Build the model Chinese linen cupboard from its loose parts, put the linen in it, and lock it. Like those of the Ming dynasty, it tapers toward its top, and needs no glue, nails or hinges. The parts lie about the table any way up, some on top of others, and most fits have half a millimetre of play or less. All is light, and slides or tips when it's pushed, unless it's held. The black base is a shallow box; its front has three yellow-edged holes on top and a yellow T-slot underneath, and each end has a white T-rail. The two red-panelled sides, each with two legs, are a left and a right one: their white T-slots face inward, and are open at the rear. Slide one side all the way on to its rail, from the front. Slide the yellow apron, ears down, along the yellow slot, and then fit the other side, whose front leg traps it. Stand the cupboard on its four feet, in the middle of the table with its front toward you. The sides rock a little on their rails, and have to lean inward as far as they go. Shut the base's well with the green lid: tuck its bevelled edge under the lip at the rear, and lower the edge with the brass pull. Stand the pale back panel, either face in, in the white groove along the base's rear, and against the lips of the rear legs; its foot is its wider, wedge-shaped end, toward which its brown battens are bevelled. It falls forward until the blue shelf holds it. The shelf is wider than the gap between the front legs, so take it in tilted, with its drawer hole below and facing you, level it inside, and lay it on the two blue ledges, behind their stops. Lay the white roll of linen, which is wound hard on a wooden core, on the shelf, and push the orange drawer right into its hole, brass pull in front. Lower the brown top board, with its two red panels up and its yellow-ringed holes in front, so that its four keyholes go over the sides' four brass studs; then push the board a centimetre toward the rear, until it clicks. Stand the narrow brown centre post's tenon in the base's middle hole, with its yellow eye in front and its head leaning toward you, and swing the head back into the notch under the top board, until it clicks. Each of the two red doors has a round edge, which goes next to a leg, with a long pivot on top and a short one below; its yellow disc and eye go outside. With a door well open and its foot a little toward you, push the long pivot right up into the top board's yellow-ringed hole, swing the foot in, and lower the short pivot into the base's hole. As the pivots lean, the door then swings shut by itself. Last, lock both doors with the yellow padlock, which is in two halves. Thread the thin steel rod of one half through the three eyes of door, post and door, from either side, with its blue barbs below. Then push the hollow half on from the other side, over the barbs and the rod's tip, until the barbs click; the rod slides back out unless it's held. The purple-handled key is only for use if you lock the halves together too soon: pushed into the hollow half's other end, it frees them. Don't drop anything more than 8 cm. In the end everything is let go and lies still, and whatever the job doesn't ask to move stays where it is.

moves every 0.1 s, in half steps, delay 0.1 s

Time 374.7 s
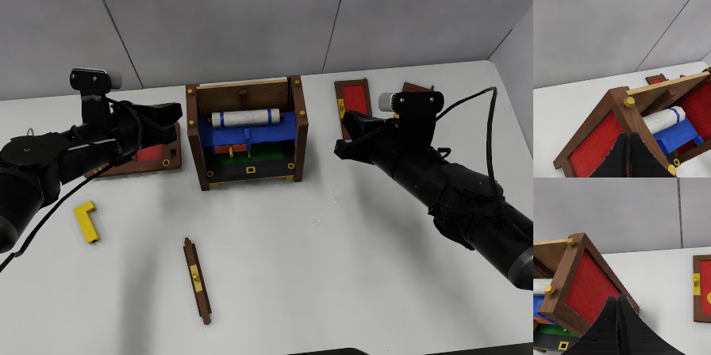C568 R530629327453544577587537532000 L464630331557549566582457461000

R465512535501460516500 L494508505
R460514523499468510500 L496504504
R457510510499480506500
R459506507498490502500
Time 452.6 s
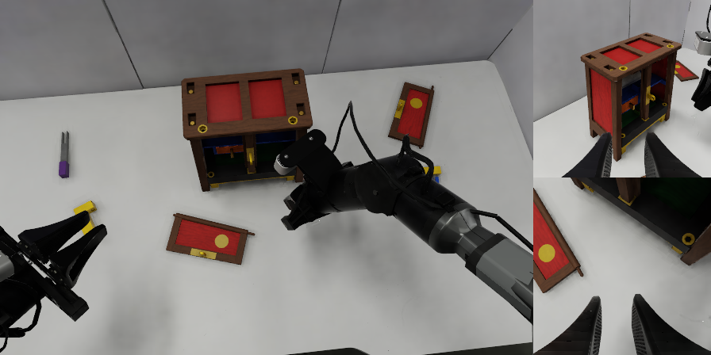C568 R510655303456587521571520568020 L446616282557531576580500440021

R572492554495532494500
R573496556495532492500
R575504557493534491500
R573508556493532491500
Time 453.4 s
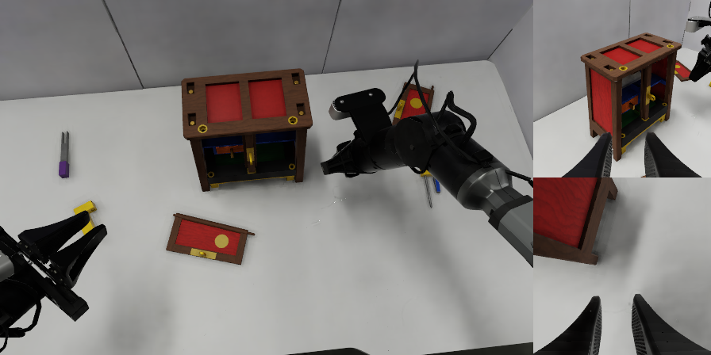C568 R532655322472591530592517536020 L446616282557531576580500440021

R575518563497534488500
R575520565497532488500
R556514545497522492500
R554516547499522492500
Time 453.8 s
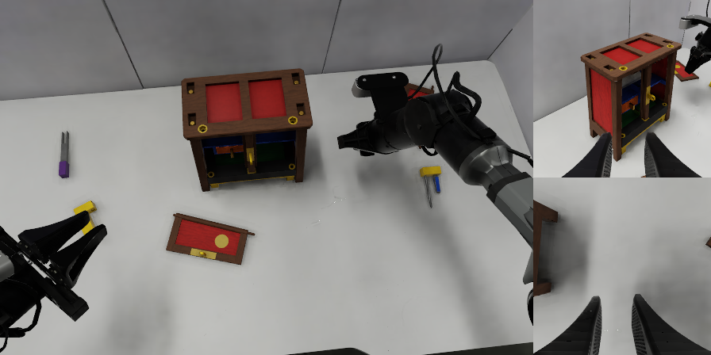C568 R543658332482593533597512519020 L446616282557531576580500440021

R556520553499526490500
R563526566501530488500
R552520549499524490500
R550524550501524490500
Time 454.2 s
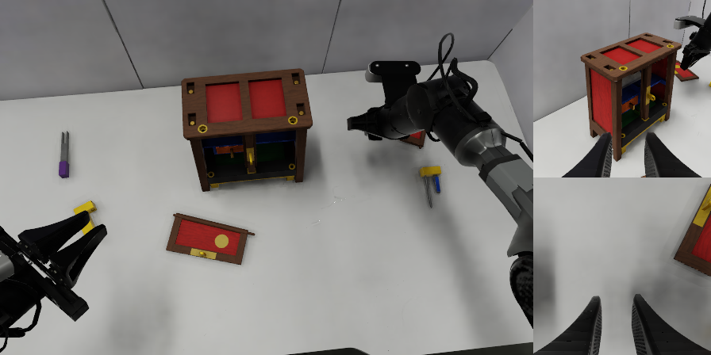C568 R549661339489593534599509508020 L446616282557531576580500440021

R547528556503526490500
R552534569503530488500
R546526552503524490500
R546528550503526490500
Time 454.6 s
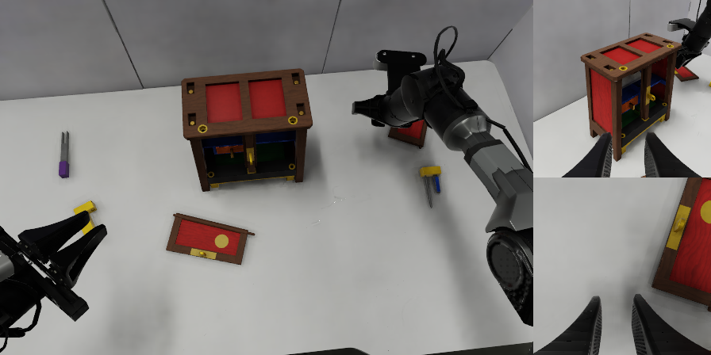C568 R554666348497593537600505495020 L446616282557531576580500440021

R544526548505526490500
R544526550505528492500
R541524540505524492500
R544514530503522494500
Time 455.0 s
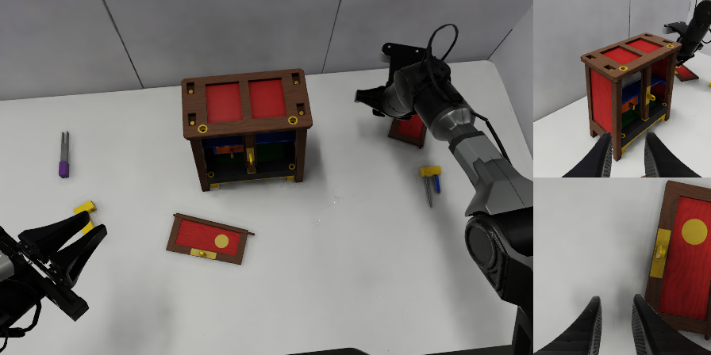C568 R559671356506592539598502482020 L446616282557531576580500440021

R544506520503520494500
R545500514503518494500
R541498512503514494500
R535498511500512496500
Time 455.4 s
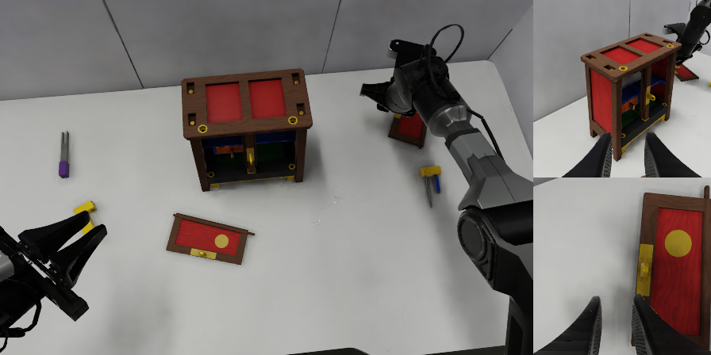C568 R564674360511591540596500472020 L446616282557531576580500440021

R533498509500512496500
R534498507500512496500
R534500507500512496500
R530500507500510496500
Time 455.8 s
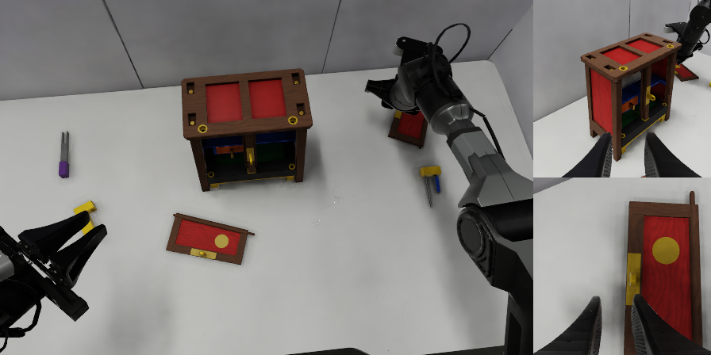C568 R566674362513591540595500468020 L446616282557531576580500440021

R524498504500506496500
R520498502500504496500
R518496502
R518496502
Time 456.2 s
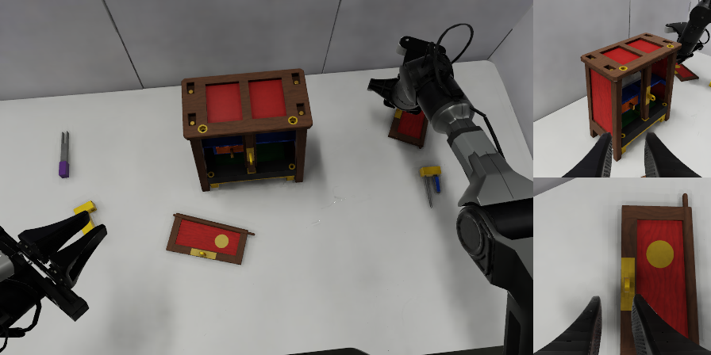C568 R568674362515591540594500465020 L446616282557531576580500440021

R518496502
R514498501
R510498501
hold
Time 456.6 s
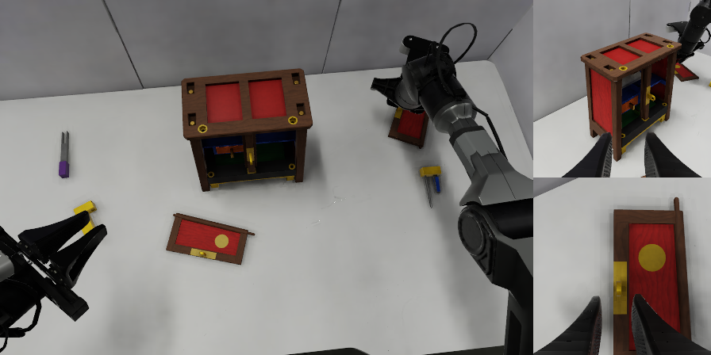C568 R569674363516590540593499464020 L446616282557531576580500440021

hold
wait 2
R499516506
R499528510
R499530510502498502500
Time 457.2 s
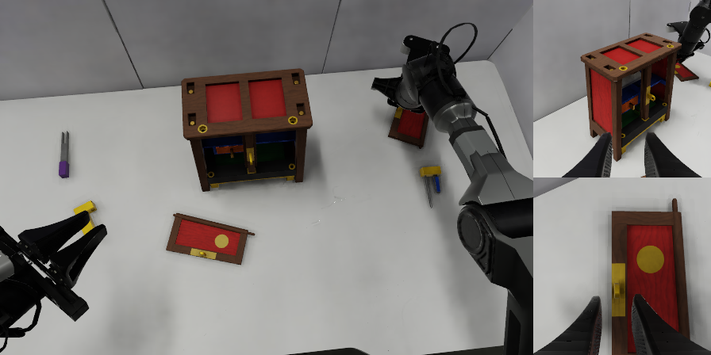C568 R570675363517590540593499464020 L446616282557531576580500440021

R501528510
R501522512
R499522510
R497518506
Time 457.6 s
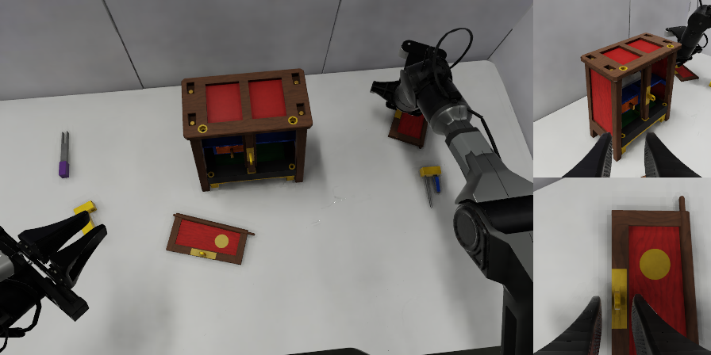C568 R570679364516590540593499464020 L446616282557531576580500440021

R497514506
R499512508502500500500
R501514508
R501512506
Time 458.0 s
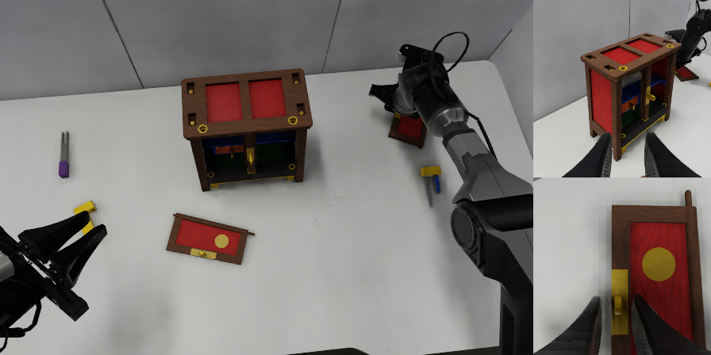C568 R571682364516590539593499464020 L446616282557531576580500440021

R502508504
R501502506
R499498506
R497498506
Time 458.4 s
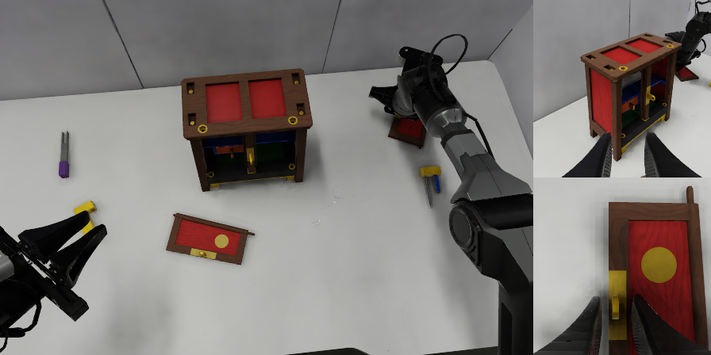C568 R571684364517591539593498464020 L446616282557531576580500440021

R497498506
R497498506
R498498504
hold
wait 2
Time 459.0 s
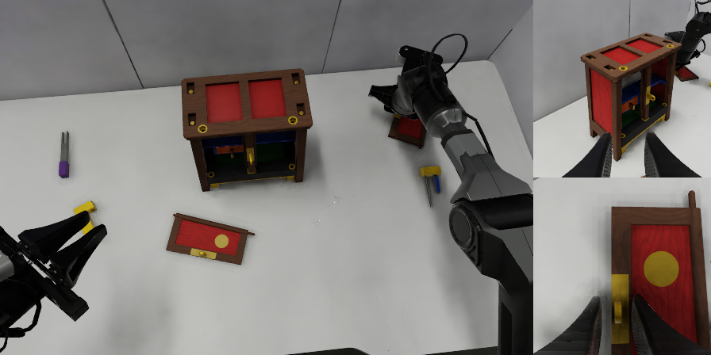C568 R571684365516590540593499464020 L446616282557531576580500440021

hold
hold
R500500498498500500480
R500500498498500500480
R500500498498500500492
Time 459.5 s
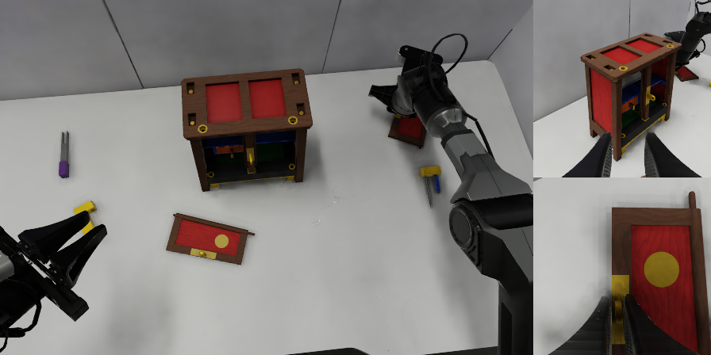C568 R571684365516590540593499464006 L446616282557531576580500440021

hold
hold
hold
R500476498
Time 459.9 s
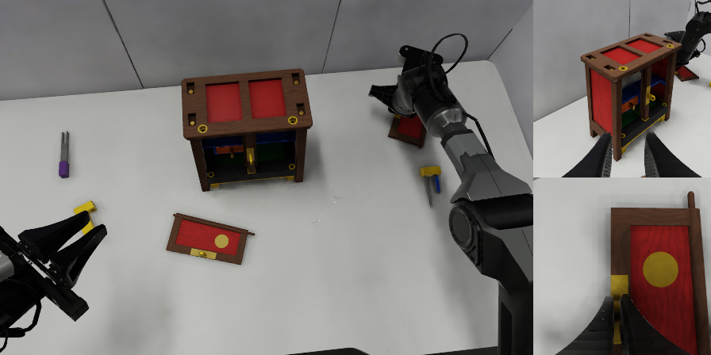C568 R571684365516590540593499464004 L446616282557531576580500440021

R500452498
R487434491502496498498
R473422486506492497498
R457436466508486497498
